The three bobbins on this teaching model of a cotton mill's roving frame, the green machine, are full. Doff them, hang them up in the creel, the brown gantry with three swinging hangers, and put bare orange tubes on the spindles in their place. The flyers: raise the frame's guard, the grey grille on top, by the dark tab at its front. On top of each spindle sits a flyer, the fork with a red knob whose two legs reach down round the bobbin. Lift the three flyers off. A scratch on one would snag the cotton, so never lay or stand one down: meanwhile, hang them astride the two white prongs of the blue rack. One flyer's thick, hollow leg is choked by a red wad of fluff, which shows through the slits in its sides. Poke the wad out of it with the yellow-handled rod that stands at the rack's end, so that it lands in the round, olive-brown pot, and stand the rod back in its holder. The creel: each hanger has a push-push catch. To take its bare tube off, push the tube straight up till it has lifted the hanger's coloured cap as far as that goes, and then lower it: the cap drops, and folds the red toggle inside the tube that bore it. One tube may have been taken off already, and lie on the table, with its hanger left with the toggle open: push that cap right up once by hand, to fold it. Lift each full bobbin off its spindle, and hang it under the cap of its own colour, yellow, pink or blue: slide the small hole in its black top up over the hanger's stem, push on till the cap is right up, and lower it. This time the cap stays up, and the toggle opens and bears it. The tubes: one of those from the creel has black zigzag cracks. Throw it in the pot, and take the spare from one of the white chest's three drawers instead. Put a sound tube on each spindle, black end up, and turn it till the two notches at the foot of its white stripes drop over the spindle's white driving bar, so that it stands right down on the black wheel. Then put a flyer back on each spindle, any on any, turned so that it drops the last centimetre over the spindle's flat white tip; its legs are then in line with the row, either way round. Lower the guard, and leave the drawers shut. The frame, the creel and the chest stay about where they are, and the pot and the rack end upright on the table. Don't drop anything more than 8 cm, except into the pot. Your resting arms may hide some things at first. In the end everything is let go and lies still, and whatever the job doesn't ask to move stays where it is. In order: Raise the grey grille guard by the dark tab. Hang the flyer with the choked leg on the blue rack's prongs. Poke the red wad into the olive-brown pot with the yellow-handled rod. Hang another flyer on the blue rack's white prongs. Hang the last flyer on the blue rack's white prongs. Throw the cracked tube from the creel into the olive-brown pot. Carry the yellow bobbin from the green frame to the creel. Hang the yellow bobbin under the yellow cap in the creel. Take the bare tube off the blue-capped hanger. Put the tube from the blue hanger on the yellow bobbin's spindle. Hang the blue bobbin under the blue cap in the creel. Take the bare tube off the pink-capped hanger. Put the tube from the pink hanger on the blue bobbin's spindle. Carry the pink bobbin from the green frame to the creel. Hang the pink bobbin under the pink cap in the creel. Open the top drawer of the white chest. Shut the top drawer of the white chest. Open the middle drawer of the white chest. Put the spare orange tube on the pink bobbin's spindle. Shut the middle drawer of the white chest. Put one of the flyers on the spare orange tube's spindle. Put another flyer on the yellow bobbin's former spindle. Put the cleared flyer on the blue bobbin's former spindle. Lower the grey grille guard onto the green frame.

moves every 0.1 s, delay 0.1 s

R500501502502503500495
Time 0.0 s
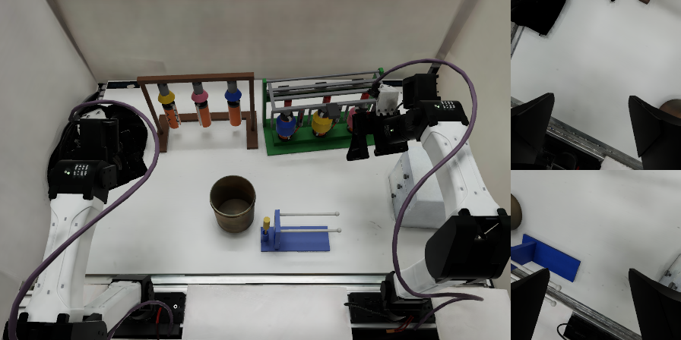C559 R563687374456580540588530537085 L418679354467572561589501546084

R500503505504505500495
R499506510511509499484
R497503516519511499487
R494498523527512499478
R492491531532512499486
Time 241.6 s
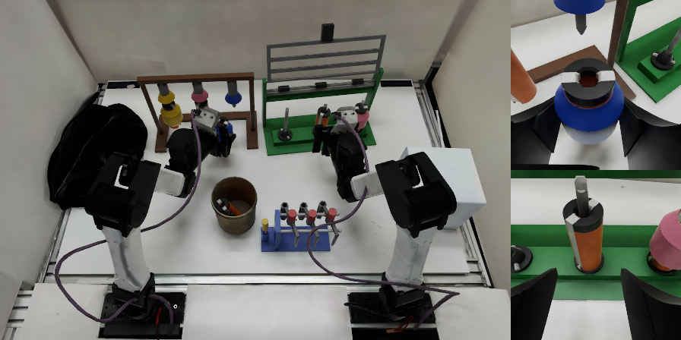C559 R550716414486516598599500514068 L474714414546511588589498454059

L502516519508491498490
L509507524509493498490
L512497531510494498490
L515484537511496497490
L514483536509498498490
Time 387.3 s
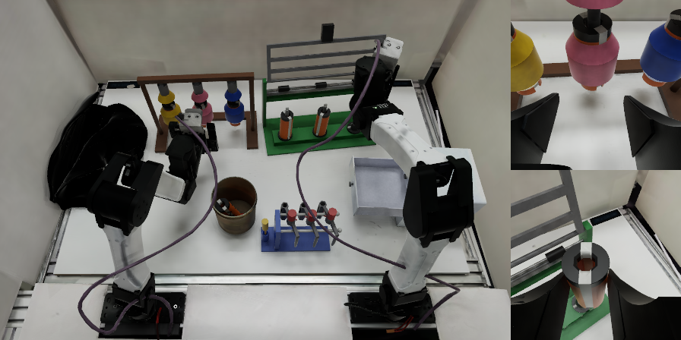C559 R580678428543522587590495457037 L456713416506508600600499494073

R491483508509500500490
R492481506509500500490
R494480505508501500490
R495480504508501500490
R494480504508501500490
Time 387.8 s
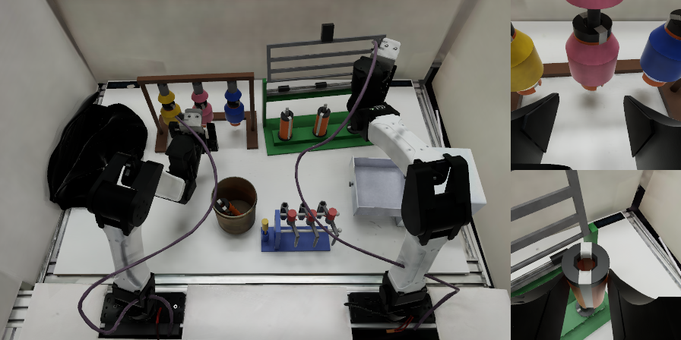C559 R579679429543521588590496457037 L456713416506508600600499494073

R494480504508501500490
R495482504507500500490
R497485503505500501490
R500489502503500501490
R501492502
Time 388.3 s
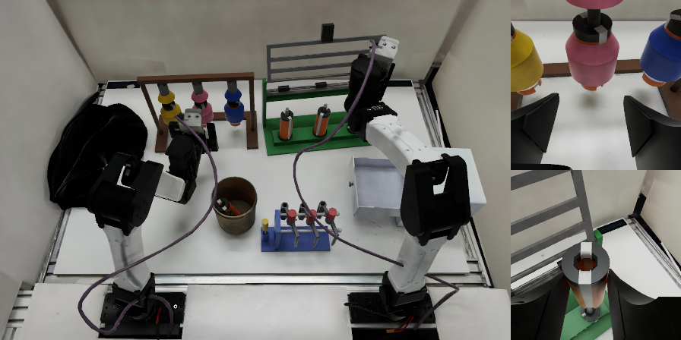C559 R577676429543517589590498457037 L456713416506508600600499494073

R501493502
R501494501
R501497500
hold
hold
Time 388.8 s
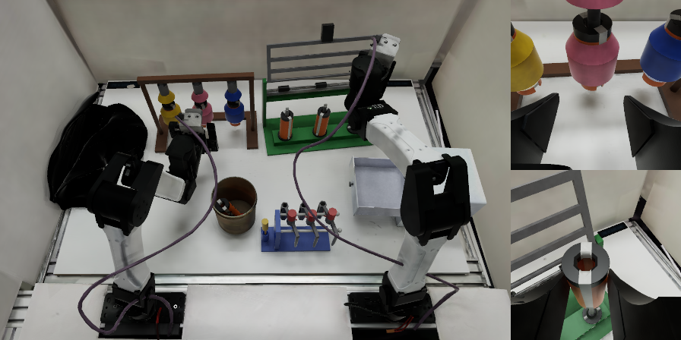C559 R577674430543515589590499457037 L456713416506508600600499494073

hold
R501506499
R500511498
R500518498
R499524497
R500529497
R500530497
R499528498
R499529498
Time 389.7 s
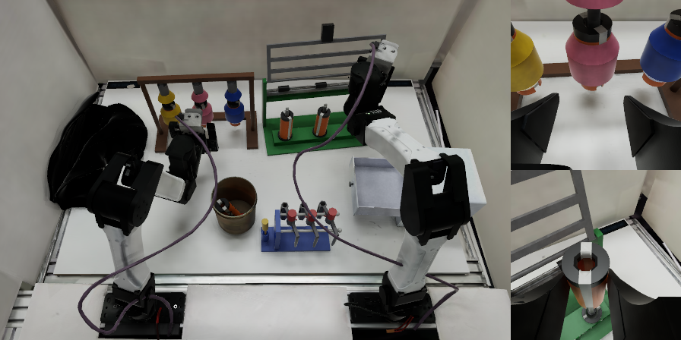C559 R577679429543515589590499457037 L456713416506508600600499494073

R499534499
R499538499
R499542499
R499542498
R500534498
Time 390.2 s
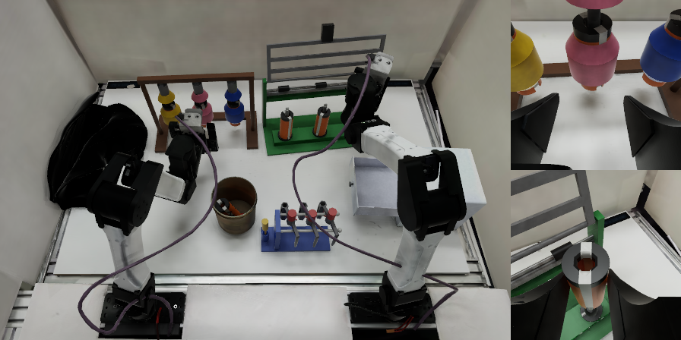C559 R577689430543516589590499457037 L456713416506508600600499494073

R499529498
R499523498
R500522498
R500523497
R500523496
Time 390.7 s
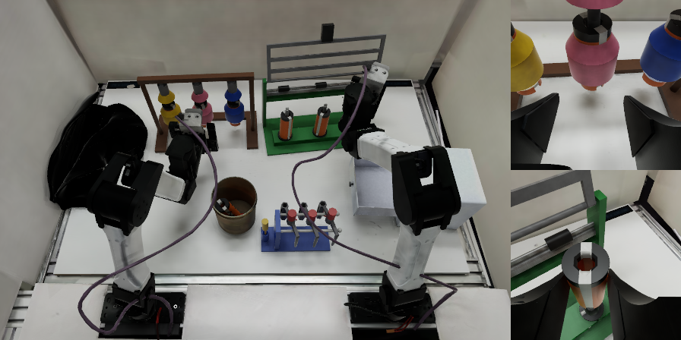C559 R577695430543515589590500457037 L456713416506508600600499494073

R500523496
R500523496
R500523496
R500522495
R500519495
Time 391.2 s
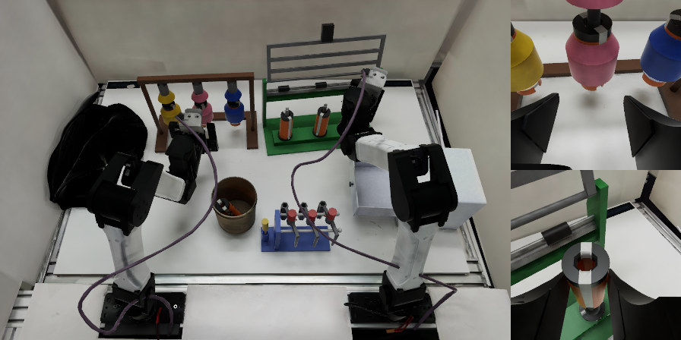C559 R577699430543514589590500457037 L456713416506508600600499494073

R500516495
R500514495
R500514495
R500515495
R500513496
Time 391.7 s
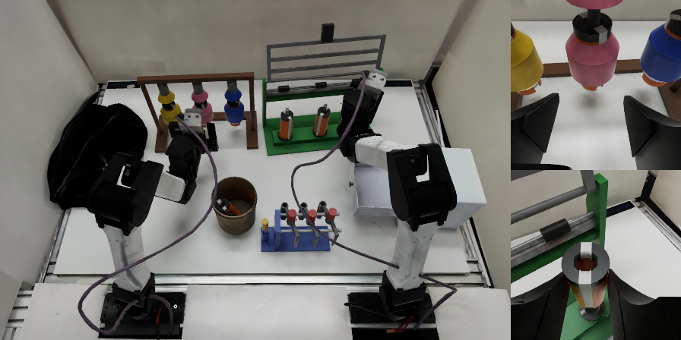C559 R577700430543514589590500457037 L456713416506508600600499494073

R500509498
R499503499
hold
hold
hold
